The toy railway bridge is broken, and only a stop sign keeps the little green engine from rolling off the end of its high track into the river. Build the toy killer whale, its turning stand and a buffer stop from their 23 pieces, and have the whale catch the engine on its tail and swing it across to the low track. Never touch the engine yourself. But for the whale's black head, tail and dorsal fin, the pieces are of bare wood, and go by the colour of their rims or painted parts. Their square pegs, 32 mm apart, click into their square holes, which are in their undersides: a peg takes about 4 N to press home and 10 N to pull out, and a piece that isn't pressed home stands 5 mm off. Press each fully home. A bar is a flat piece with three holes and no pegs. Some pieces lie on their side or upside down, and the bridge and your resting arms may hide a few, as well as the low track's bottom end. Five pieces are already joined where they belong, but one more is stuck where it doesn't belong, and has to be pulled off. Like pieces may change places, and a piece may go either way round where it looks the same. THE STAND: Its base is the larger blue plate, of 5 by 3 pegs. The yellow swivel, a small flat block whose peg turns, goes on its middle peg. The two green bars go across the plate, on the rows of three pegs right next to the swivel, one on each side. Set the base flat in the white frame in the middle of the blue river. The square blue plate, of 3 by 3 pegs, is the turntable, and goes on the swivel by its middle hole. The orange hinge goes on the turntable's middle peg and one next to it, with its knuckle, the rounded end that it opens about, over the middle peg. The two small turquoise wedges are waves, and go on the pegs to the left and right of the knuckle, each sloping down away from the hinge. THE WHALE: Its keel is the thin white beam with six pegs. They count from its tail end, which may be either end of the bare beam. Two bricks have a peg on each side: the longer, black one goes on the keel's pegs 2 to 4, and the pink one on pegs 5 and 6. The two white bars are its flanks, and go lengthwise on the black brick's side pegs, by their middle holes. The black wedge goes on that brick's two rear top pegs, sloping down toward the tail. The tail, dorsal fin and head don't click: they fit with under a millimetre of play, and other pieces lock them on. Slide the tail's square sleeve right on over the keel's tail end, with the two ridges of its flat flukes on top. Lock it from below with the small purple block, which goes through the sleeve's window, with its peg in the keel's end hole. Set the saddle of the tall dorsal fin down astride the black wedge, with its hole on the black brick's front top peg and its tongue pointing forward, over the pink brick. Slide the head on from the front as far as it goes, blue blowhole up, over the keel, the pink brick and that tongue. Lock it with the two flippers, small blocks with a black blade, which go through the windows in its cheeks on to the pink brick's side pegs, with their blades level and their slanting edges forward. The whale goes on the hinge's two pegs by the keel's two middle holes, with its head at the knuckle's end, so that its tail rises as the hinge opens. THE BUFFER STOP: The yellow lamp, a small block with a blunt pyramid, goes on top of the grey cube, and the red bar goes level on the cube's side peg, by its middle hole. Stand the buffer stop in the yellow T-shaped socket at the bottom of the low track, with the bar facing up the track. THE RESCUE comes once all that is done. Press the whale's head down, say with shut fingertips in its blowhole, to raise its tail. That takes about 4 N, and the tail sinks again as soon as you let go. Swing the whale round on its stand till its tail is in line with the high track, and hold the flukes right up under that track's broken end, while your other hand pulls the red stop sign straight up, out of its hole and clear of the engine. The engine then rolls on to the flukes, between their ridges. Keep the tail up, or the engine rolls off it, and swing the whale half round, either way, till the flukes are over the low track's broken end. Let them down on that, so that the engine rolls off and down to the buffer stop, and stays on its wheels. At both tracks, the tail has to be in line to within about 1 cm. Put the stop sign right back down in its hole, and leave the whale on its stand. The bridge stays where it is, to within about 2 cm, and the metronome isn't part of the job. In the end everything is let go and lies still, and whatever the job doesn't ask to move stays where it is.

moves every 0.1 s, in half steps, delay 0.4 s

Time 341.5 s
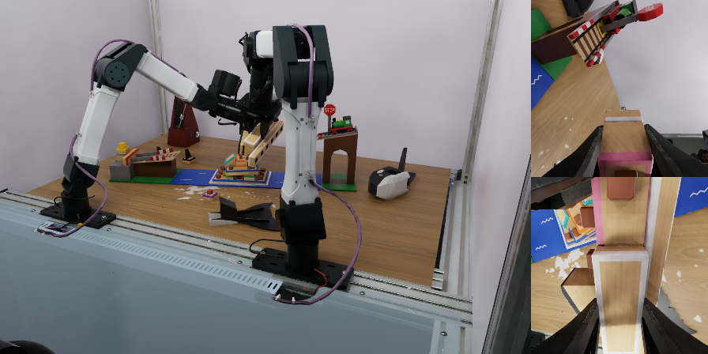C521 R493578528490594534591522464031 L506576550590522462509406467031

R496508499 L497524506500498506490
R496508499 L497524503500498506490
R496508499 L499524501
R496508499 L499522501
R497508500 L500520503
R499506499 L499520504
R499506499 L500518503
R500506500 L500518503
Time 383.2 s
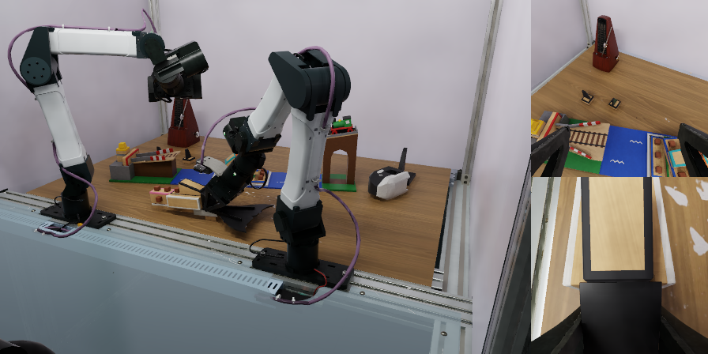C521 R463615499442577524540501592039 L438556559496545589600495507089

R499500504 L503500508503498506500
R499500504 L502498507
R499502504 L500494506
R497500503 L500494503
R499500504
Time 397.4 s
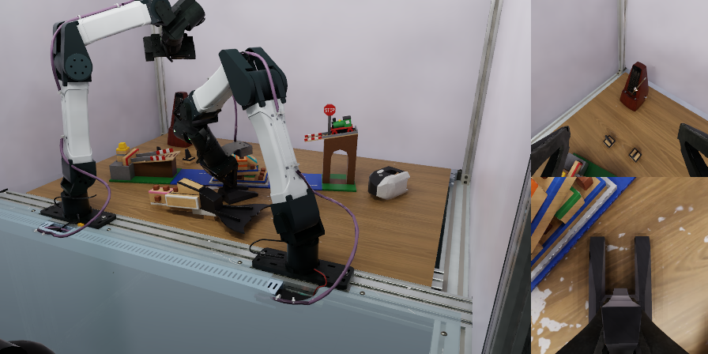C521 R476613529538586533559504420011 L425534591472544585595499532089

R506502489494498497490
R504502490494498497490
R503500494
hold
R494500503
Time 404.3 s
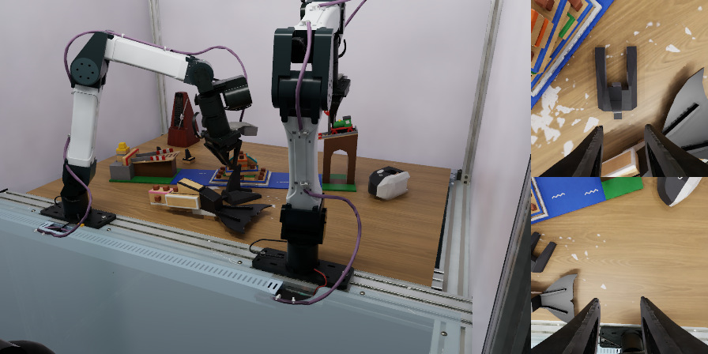C521 R533562501508596526593503463032 L475596522522596515558500419033

L504544510
L502542510
L499538510
L496536510499498504500
L497536509
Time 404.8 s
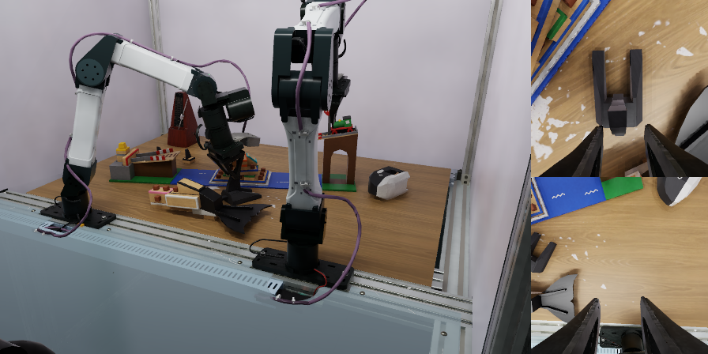C521 R533562501508596526593503463032 L477604523523596516558500419033

L496538510497498506500
L494536509499498507500
L493532507499498507500
L492524506497498506500
L490520504
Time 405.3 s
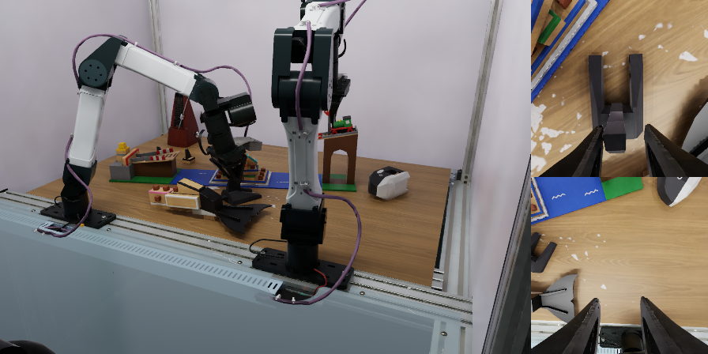C521 R533562501508596527593503463032 L478608524524596516558499419033

L490520504
L490520504
L490520504
L492514503
L496508499
hold
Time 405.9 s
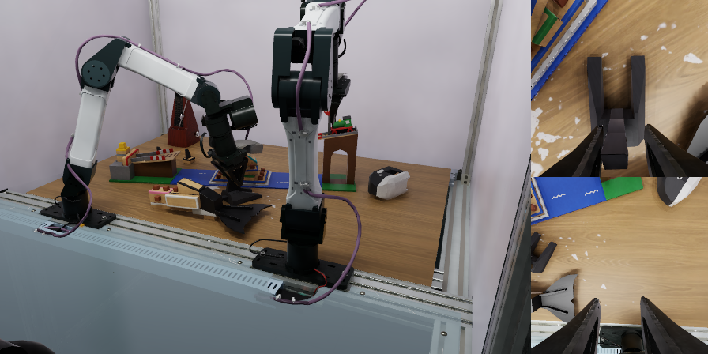C521 R533562501508596527593503463032 L479609525523596516559500419033

hold
hold
L500498500500502500467
L500498500500502500467
L500498500501502501482
L500498500503500500490
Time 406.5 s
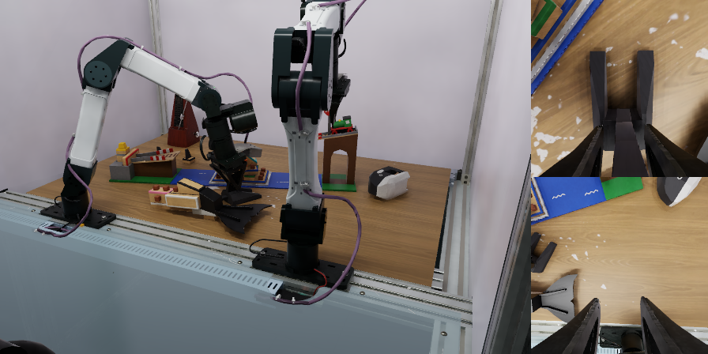C521 R533562501508596527593503463032 L477612525520597515559500420033

L500498500501500501490
L500498500501500501490
L500480500
L499460499
L496430499501504499490
L497402497503508497490
L490374493503526494490
L480348489503542491490
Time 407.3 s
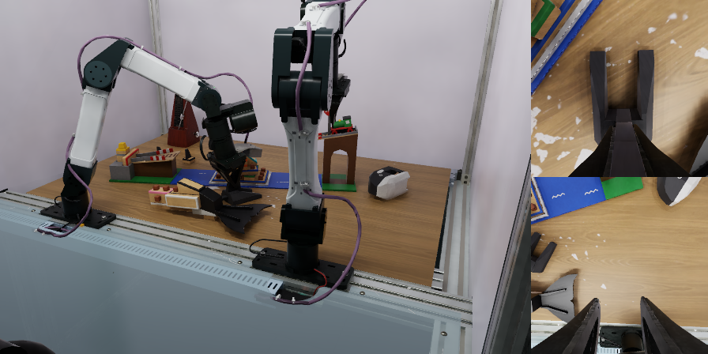C521 R533562501508596526593503463032 L477612525520597515559500419011

L462340479503558489490
L445342474501570487490
L415376464501580490490
L392406453500588492490
L375442445500592492490
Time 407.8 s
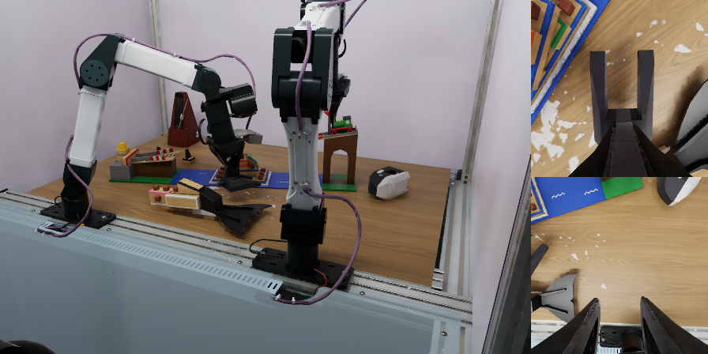C521 R533562501508596526593503463032 L477599524521597513549501413011

L363470437500594494490
L369486437500586494490
L379490438498580493490
L412512447497562494490
L437534458497548494490
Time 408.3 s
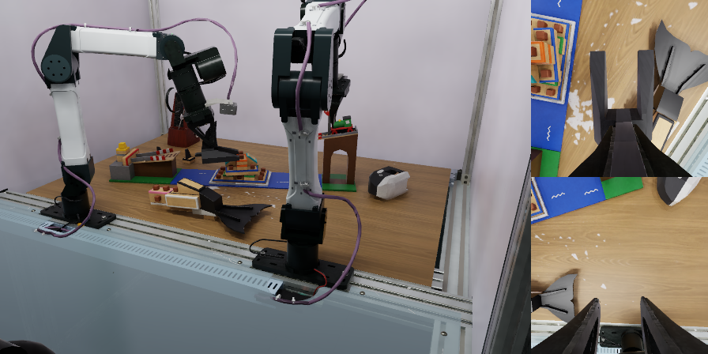C521 R533562501508596526593503463032 L464580520531595505511501401011

L470548471496532496490
L494548480496520496490
L514520489496510490490
L521500493497506486490
L518490493496504487490
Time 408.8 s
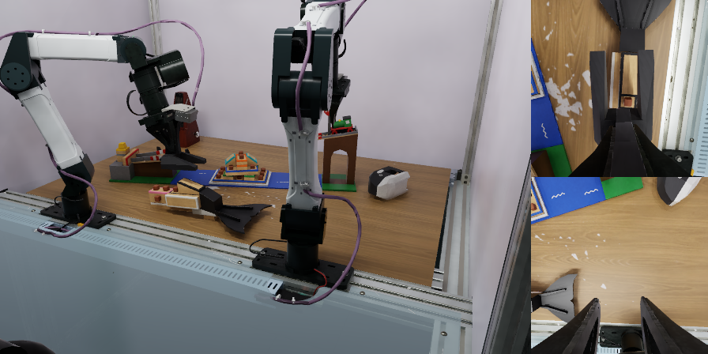C521 R533562501508596526593503463032 L442581511531595492469502405011

L514490491494502489490
L510492490494502492490
L507492490494502492490
L506492491496502493490
L503492494497502494490
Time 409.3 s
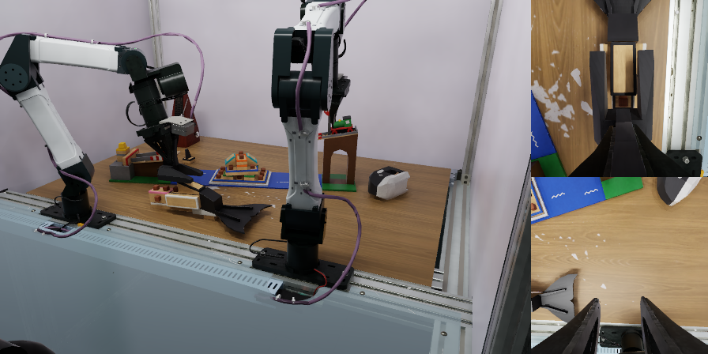C521 R533562501508596526593503463032 L440589510529595490462502408011

L503494497
hold
hold
hold
hold
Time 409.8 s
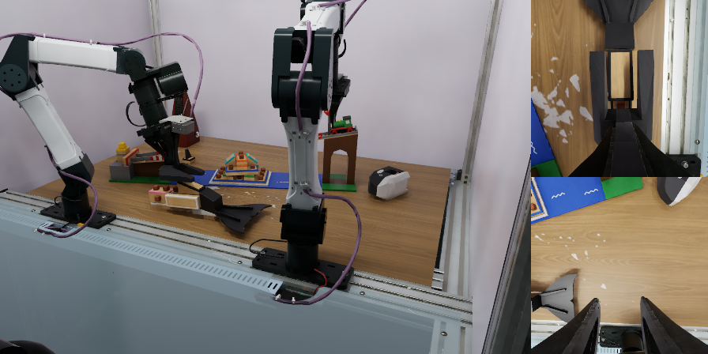C521 R533562501508596526593503463032 L441588509531594488461501408011

L500502503
L503506503
L503508503
L506510503
L506512503
L507512504499500501490
L506512503
L504510501
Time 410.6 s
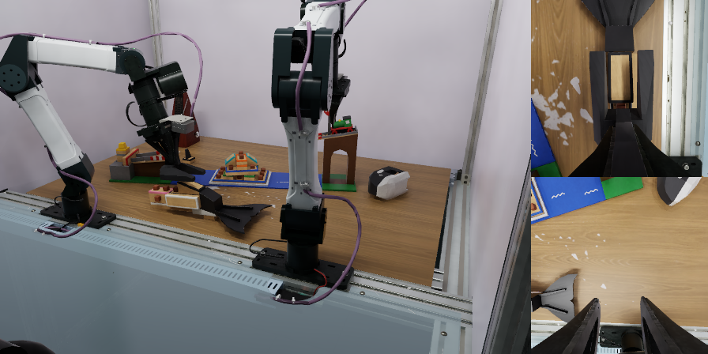C521 R533562501508596526593503463032 L441588509533594487461501408011

L503510500
L501510499
L500510500
L500510500
L500506500
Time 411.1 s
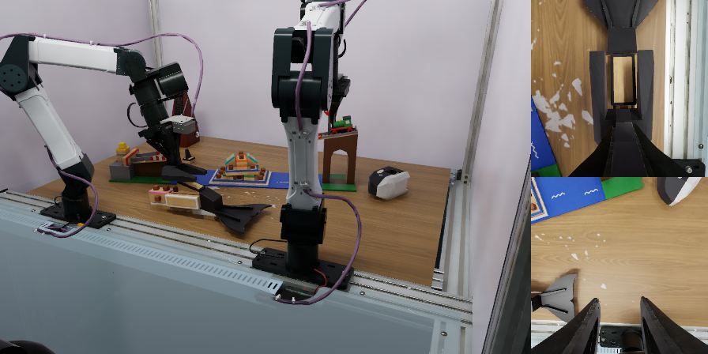C521 R533562501508596526593503463032 L442588509534593487461502408011

hold
hold
hold
L500502500500498503490
L500506500499498504490
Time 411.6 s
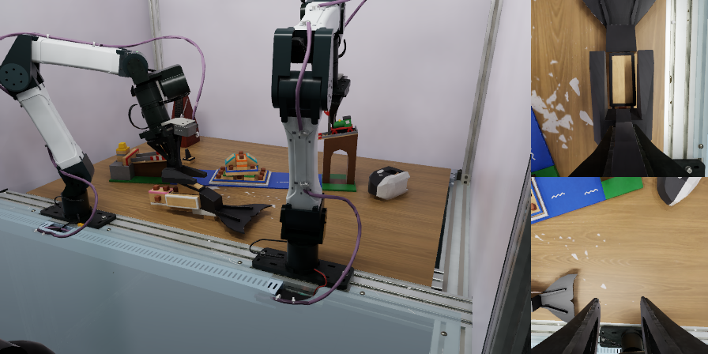C521 R533562501508596526593503463032 L442590509532594487460500408011

L500510500499498507490
L501512501499500507490
L500508500
hold
hold
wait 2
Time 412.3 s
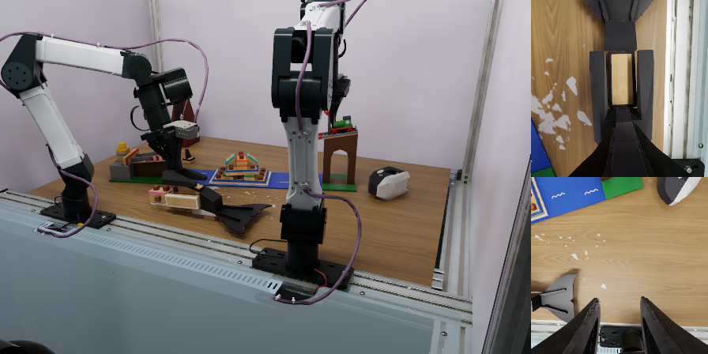C521 R533562501508596526593503463032 L442592509529595486460498408011

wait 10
L500504500
L501510499500500497490
L501516499
L501524499
L503526497501500496490
L506526497503500494490
L507524498501500493490
L507524498501498493490
L506526500503498497490
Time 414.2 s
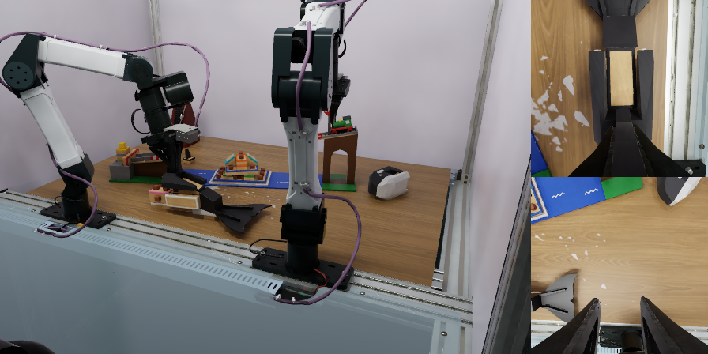C521 R533562501508596526593503463032 L442594509528595486460498408011

L504528499
L504530499503500508490
L504532499504500516490
L500534500499496507490
L494532503492492500490
